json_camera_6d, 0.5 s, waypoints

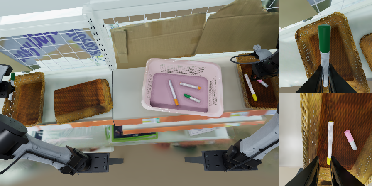R 517 -68 717, 5 38 92, 99 -12 -1, 23. L -570 -20 710, -7 -1 100, 98 18 7, 12. Camera 760, -7 -38 -92
{"right": {"position": [0.517, -0.068, 0.717], "rotation": [-0.111, -0.916, 0.385, 0.992, -0.123, -0.006], "gripper": 0.023}, "left": {"position": [-0.570, -0.020, 0.710], "rotation": [0.181, -0.984, 0.000, 0.981, 0.180, 0.070], "gripper": 0.012}}

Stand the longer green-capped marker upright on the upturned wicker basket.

{"right": {"position": [0.530, -0.068, 0.723], "rotation": [-0.103, -0.910, 0.403, 0.992, -0.121, -0.019], "gripper": 0.024}, "left": {"position": [-0.517, -0.048, 0.696], "rotation": [0.016, -0.910, -0.413, 1.000, 0.014, 0.008], "gripper": 0.000}}
